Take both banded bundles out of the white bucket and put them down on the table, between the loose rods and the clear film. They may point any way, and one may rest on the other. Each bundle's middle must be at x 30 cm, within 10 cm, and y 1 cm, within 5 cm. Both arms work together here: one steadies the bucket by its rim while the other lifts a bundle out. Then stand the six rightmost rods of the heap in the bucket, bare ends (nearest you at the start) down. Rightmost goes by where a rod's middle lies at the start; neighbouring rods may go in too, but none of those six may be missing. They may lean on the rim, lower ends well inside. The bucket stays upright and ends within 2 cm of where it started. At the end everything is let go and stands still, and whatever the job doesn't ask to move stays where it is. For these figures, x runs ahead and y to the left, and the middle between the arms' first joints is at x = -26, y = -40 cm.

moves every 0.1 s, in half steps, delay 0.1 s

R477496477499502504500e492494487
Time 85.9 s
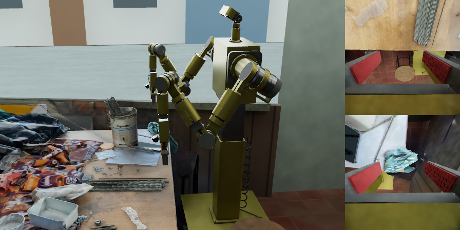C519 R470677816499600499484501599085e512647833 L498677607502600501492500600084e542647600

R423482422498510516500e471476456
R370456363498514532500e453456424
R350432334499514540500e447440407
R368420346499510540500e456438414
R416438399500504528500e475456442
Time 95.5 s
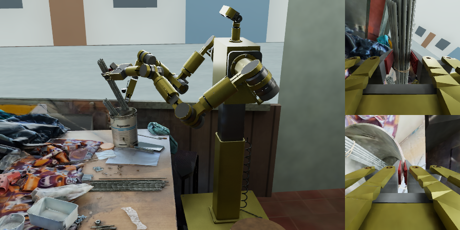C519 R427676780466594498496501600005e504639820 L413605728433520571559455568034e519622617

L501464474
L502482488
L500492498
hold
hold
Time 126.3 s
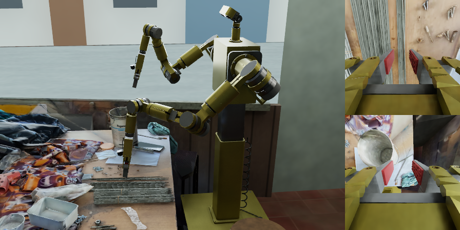C519 R444642791475597500496500600040e494620819 L446716649486599498496501600034e524631613

L496496499
hold
hold
L501510508505500491495
L504518517510500481495
L502512516510500485493
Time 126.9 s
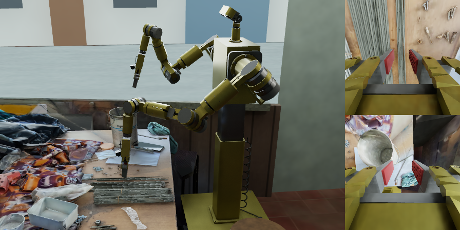C519 R444642791475597500496500600040e494620819 L445718650492600501496499600031e522627616

L497508508505500495493
L496512501500500498493
L500516500500500500493
L502516500500500500494
L505510509
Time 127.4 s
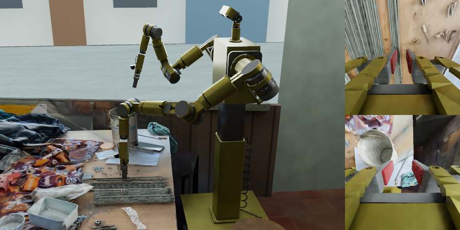C519 R444642791475597500496500600040e494620819 L445721652496600505497495600018e519622622

L504502513
L504500519
L506502519
L503492510
L502482502
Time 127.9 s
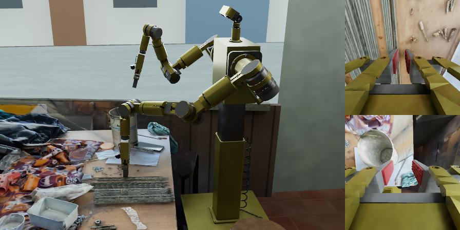C519 R444642791475597500496500600040e494620819 L446721655496600505497495600015e519623623

L501486494498500504513
L500492488497500508513
L501496490497500508510
L503498488495500505500
L503498490498500504514
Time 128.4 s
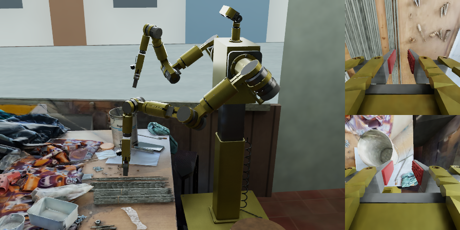C519 R444642791475597500496500600040e494620819 L446718654492600502497497600026e521627619

L501498492498500504514
L501496492497500506510
L501496492
L501498492498500504500
L501498494
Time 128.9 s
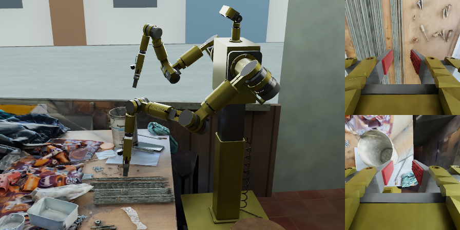C519 R444642791475597500496500600040e494620819 L446717652487599500497499600039e523630615

L503500494
L493494495e503506508
L484488498e496498516
L492492503
hold
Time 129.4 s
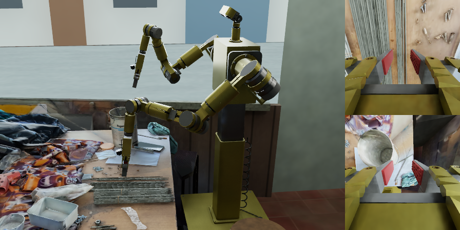C519 R444642791475597500496500600040e494620819 L445716650487599499496501600039e524631616

hold
hold
L494512499
L490522499
L492516497
L492516499
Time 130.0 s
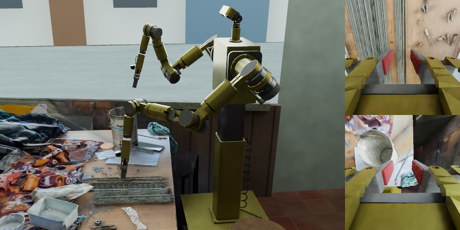C519 R444642791475597500496500600040e494620819 L444719650487599499496501600039e523630617

L490522501
L494514499
L498508500
L496508499
L496508499
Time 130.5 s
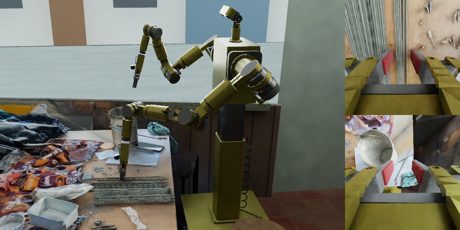C519 R444642791475597500496500600040e494620819 L442722650487599499496500600039e522629619

L496506499
L498502500500500502495
L500500500500498502495
L502502500500500500493
L500500500500500500493
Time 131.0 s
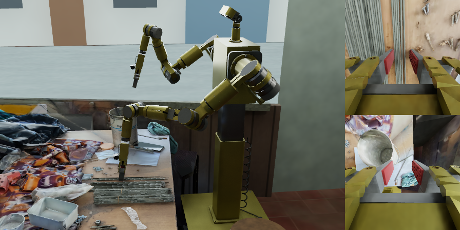C519 R444642791475597500496500600040e494620819 L441723651486599500497500600034e522629620

L500500500500500500493
L500500500500500500493
L500500500500500500493
L500500500500500500493
L500500500500500500493
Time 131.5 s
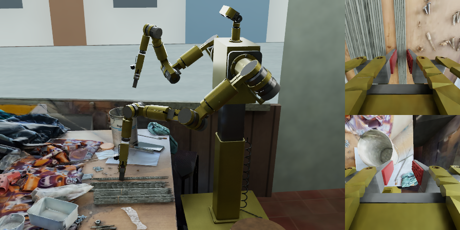C519 R444642791475597500496500600040e494620819 L441723651486599499496500600021e522629620

L500500500500500500493
L500500500500500500495
L500500500500500500495
L500488500500500500507
L500476500
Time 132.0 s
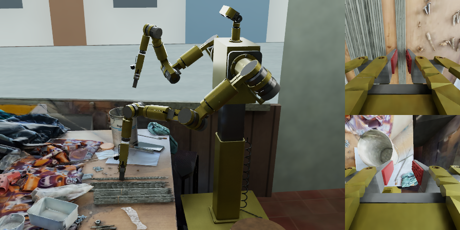C519 R444642791475597500496500600040e494620819 L441723651486599499496500600019e522629620

L499452508
L498430516
L497456512
L498490504
hold
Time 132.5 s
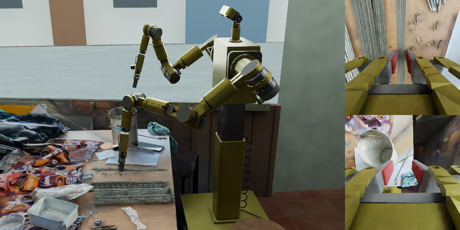C519 R444642791475597500496500600040e494620819 L441712653486599499497500600019e521626619

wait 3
L498488504
L497478510
L493458523500502502500
L489440537501504506500
L487426555506508513500
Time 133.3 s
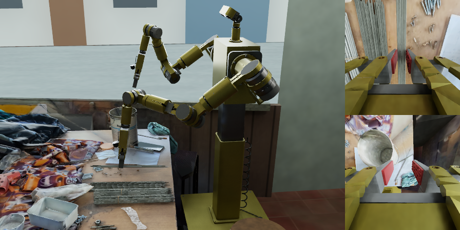C519 R444642791475597500496500600040e494620819 L440706655485599499497500600019e520625620

L488420567510512517500
L489422573511516522500
L492426578511518526500
L492426578513518526500
L492426580513518526500
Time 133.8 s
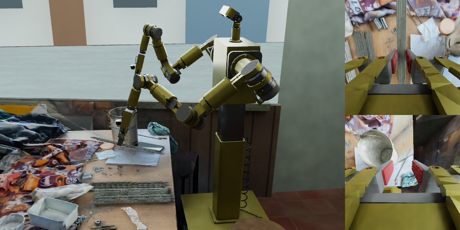C519 R444642791475597500496500600040e494620819 L437686673469594510510493599019e521626619

L492426580513518526500
L492426582513518526500
L492426580513518526500
L494426580513518526500
L494426580513518526500
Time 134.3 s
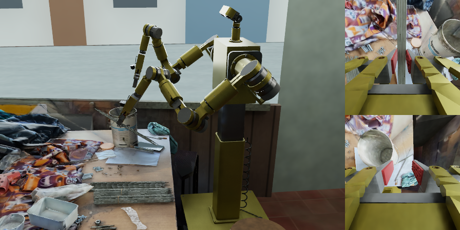C519 R444642791475597500496500600040e494620819 L434663696448580530531485594019e522629619

L494426580511518526500
L492426578511518526500
L492426580513518524500e505510525
L492426580513518524500e505510527
L494426582513518526500
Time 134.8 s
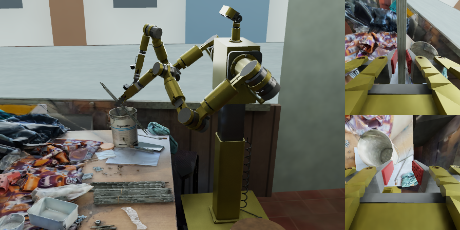C519 R444642791475597500496500600040e494620819 L432645716438563546549485586019e523630623

L494426578513516526500
L494426578513518526500
L494426578513518526500
L492426578513516524500
L494426580511518524500
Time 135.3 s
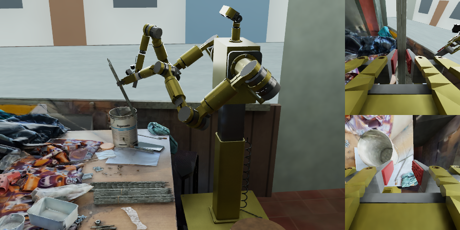C519 R444642791475597500496500600040e494620819 L430622741435538566568490573019e522630629

L494426580511518526500
L493436568511514524500
L495446558510512519500
L497462542506510513500e489474509
L499476524503506506500e490478501
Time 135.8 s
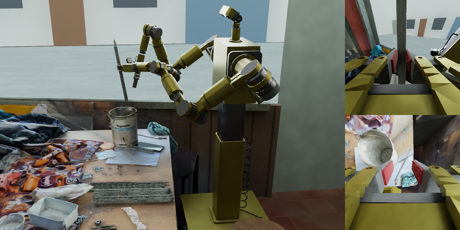C519 R444642791475597500496500600040e494620819 L428604760440517578579499561019e521626635

L497490510
hold
hold
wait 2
L496516501e504510501
L484558502e514528504
